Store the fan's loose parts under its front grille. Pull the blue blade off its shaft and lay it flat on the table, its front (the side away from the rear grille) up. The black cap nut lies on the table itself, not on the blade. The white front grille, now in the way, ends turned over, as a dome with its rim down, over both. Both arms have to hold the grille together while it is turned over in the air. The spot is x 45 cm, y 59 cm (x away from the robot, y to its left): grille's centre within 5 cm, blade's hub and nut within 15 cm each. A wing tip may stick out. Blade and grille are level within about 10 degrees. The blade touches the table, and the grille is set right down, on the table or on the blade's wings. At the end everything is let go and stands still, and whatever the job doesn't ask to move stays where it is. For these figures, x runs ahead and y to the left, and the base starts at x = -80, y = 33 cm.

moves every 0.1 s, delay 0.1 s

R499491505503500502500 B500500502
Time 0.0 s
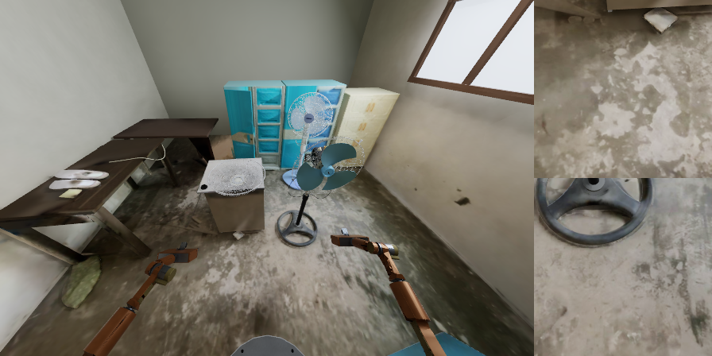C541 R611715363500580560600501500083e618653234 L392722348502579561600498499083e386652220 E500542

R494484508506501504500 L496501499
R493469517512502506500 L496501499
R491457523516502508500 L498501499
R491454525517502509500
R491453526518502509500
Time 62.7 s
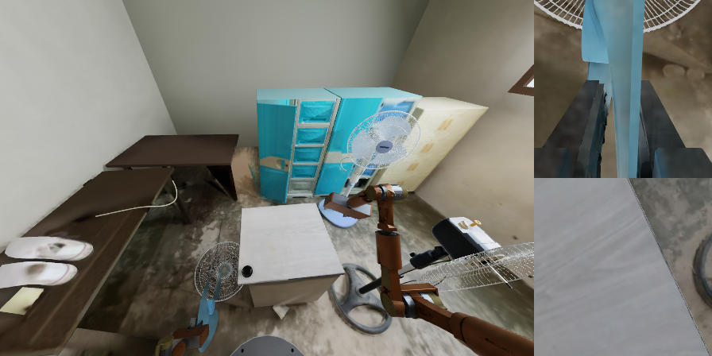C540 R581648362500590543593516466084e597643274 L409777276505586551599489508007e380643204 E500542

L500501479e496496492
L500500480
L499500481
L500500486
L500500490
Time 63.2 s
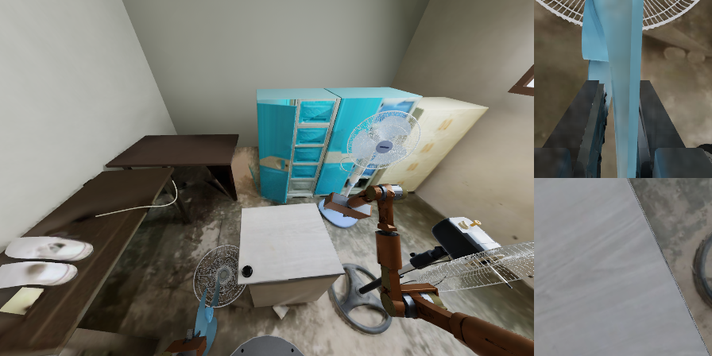C540 R581648362500590543593516466084e597643274 L409777267505586551599489509007e380641199 E500542

L500500495
L499501498e495500503
Le495500503
hold
hold
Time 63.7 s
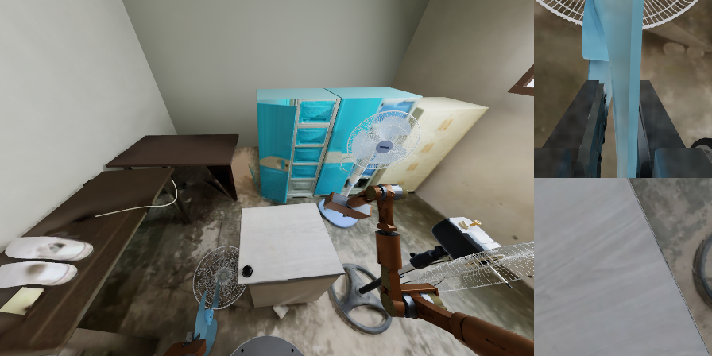C540 R581648362500590543593516466084e597643274 L409777266506586551599488509007e380640198 E500542

hold
L500499496
L500497493
L500497486
L500496481
L500498478e494494491
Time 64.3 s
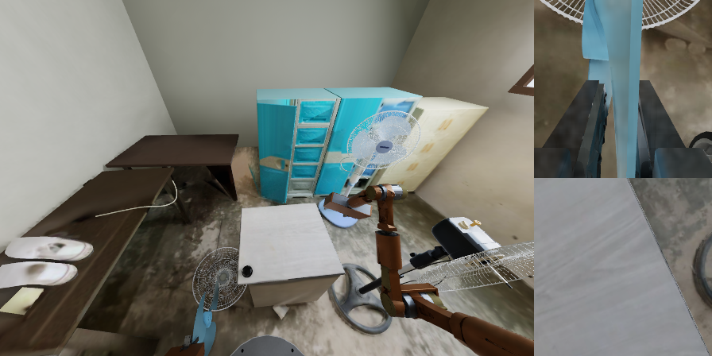C540 R581648362500590543593516466084e597643274 L408776262505586551599489509007e379639196 E500542

L500500477e494495494
L500499478
L499500477
L500500476
L500500476
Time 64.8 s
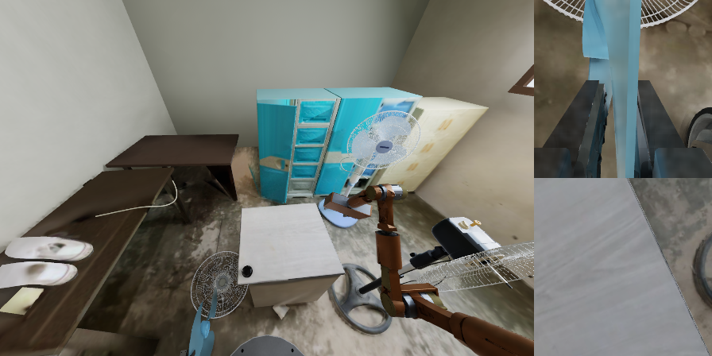C540 R581648362500590543593516466084e597643274 L408776249505585552599489509007e378636191 E500542

L500500476
L500500477
L500500477e495497498
L500500478e495498498
L501500484
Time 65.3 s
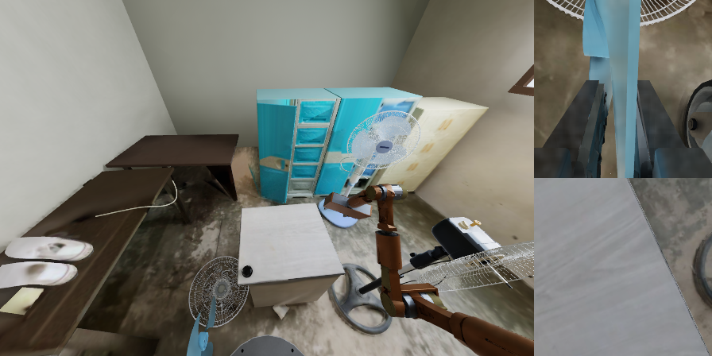C540 R581648362500590543593516466084e597643274 L409776237506586551599488509007e378634188 E500542

L500500490
L500500495
hold
hold
hold
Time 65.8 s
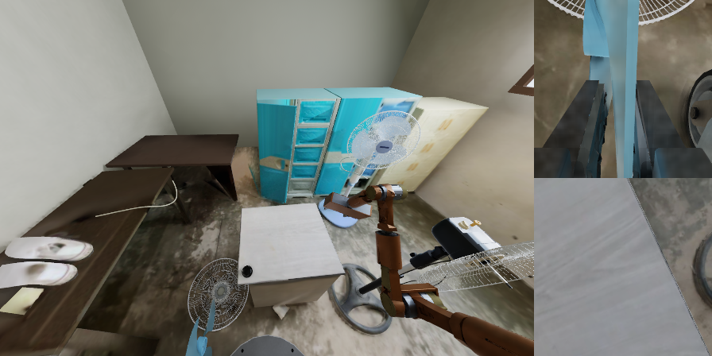C540 R580648362500590543593516466084e597643274 L409776235505585552599488509007e377634187 E500542

hold
L500502500
L500504500
L500505500
L500505501
L500502500
hold
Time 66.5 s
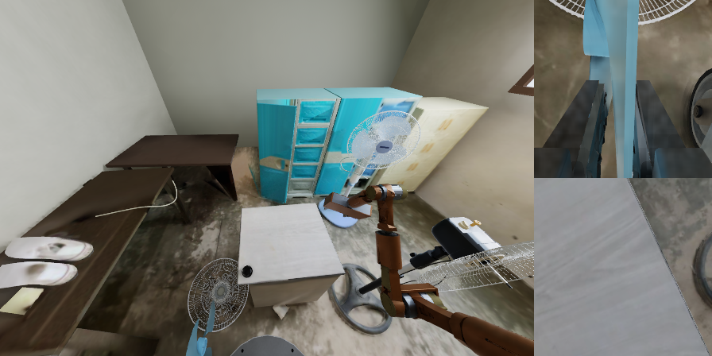C540 R580648362500590543593516466084e597643274 L408778234505586551599488509007e378635189 E500542

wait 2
B495501500
B490501500
B486501500
B482501500
B482501500
B481501500
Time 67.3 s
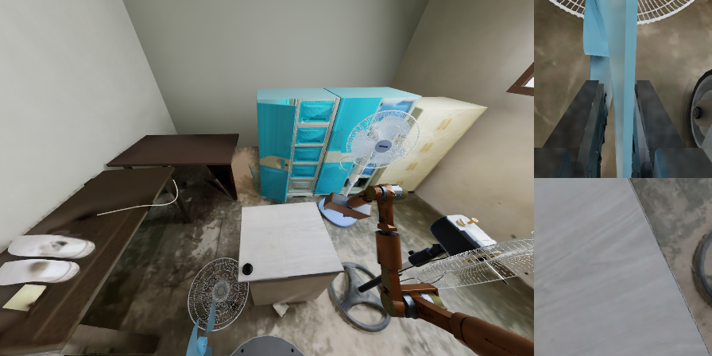C540 R579646363500590543593516467084e597641275 L408776235505585552599488509007e378633189 E500542

B481501500
B481501500
B481501500
B481501500
B481501500
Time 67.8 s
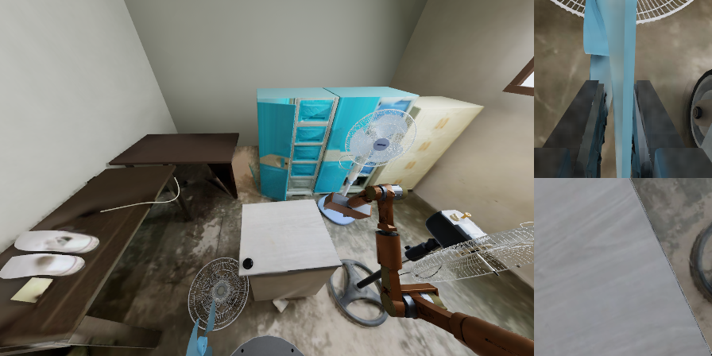C540 R582649363500590543593516467084e600644275 L411778234505586552599488510007e381636189 E500542

B482501500
B482501500
B482501500
B481501500
B481501500
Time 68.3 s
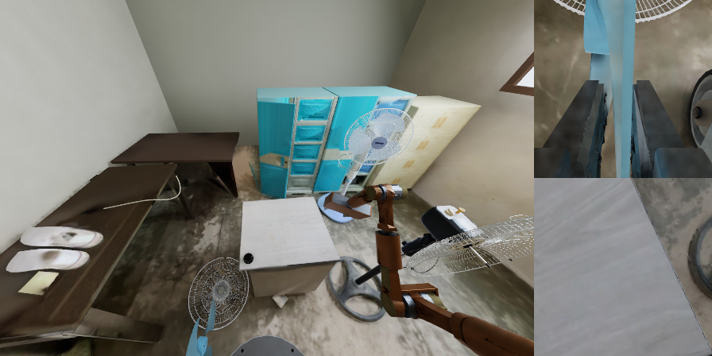C540 R580650362500590543593516467084e598645274 L409780233505586552599488510007e379637188 E500542

B481501500
B481501500
B481501500
B481501500
B481501500
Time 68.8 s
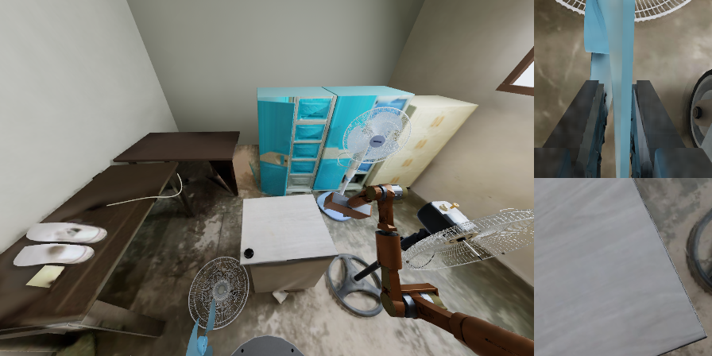C540 R579652360501590543592516465084e595646272 L406781234506586552599488508007e376639189 E500542

B482501500
B482501500
B482501500
B481501500
B481501500
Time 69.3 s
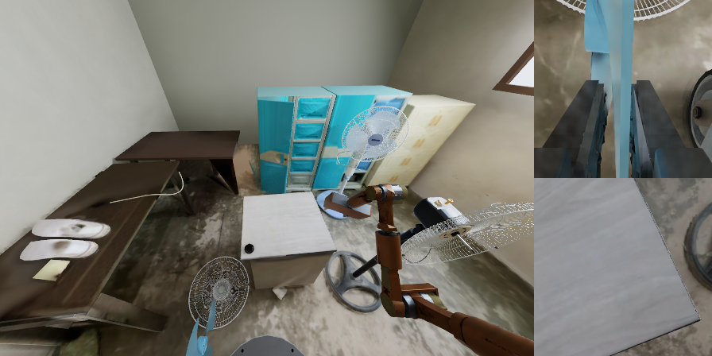C540 R580649362499590543593516468084e599644274 L411779231504586552599488511007e382636185 E500542

B481501500
B481500500
B481500500
B481501500
B481501500
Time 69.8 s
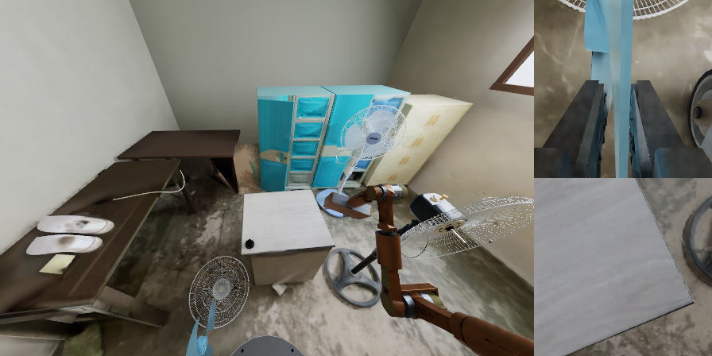C540 R576651359500590543593516467084e594646271 L405780230505586552599488510007e376638184 E500542

B482500500
B482500500
B482500500
B481501500
B481501500
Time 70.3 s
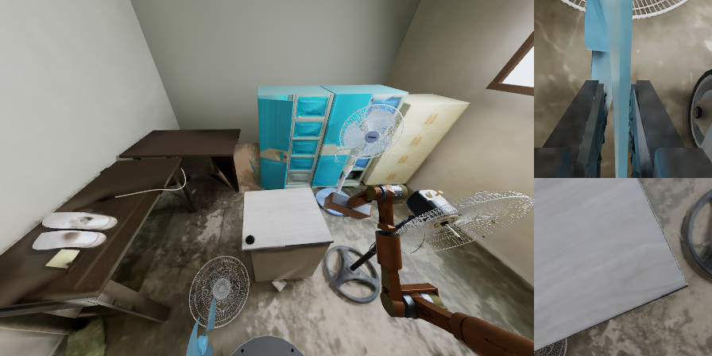C541 R582653361500590543593516467084e600648273 L411783232505586552599488510007e381641186 E500542

B481500500
B481500500
B481500500
B481500500
B481500500
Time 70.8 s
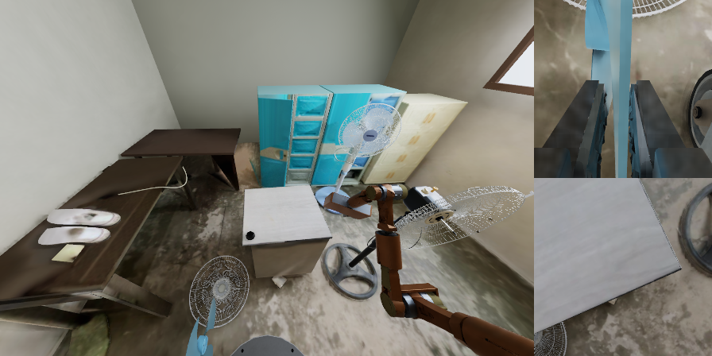C540 R582650361500590543593516467084e600645273 L411780232505586552599488510007e381637187 E500542

B482500500
B482500500
B482500500
B481500500
B481500500
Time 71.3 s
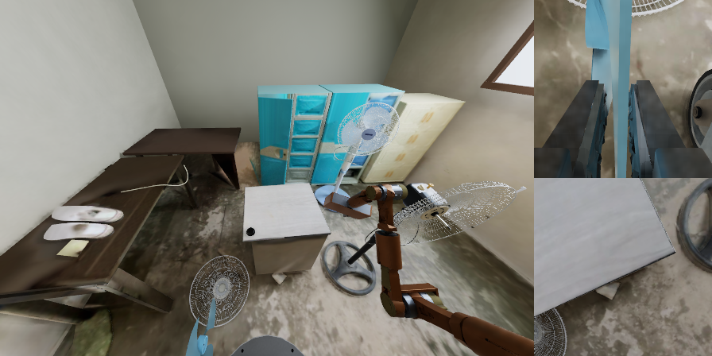C540 R578648361500590543593516467084e595643273 L407778233505586552599488509007e377635187 E500542

B481500500
B481500500
B481500500
B482501500
B482500500
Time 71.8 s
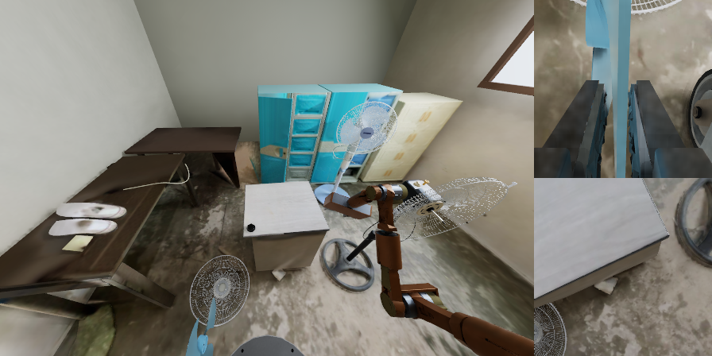C541 R578648359500590543593516467084e595643271 L407778230505586552599488510007e377635184 E500542

B482500500
B481500500
B481501500
B481500500
B481500500
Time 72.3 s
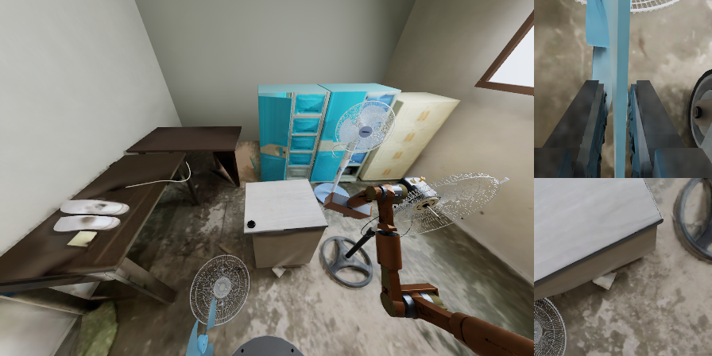C540 R582649362500590543593516467084e599644274 L411778232505586552599488510007e381636187 E500542

B481500500
B486501500
B491500500
hold
hold
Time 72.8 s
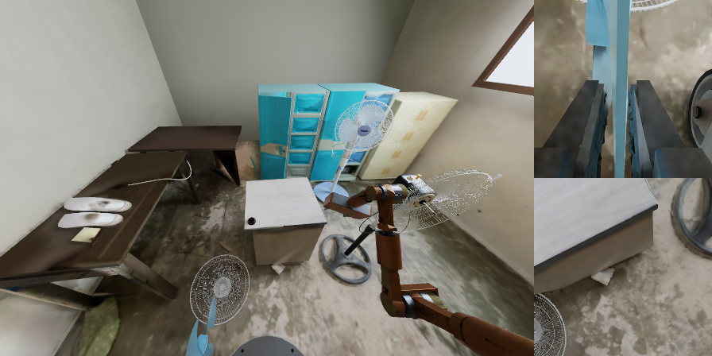C541 R580651360500590543593516467084e597646273 L409781231505586552599488510007e379638184 E500542

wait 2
R500495500 L500497502
R500490500 L500493503
R500483500 L500486504
R500477500 L500480506
R500481501 L499479507
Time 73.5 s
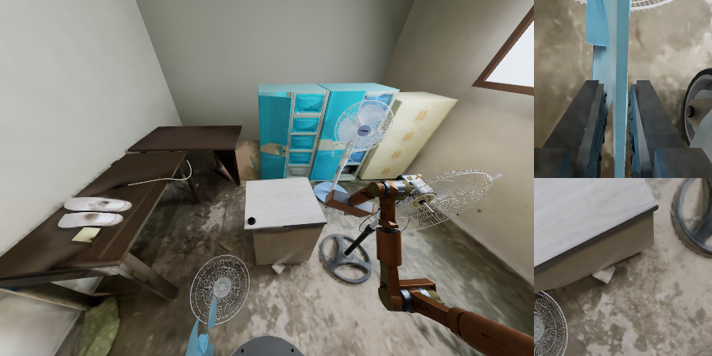C541 R579645360499590543593516467084e597644276 L410775232505586551599488510007e377635180 E500542

R500488501 L498479507
R500494501 L499478507e485489489
L499477508500499499494e482489492
L499472512500499494494
L498467514501498491494
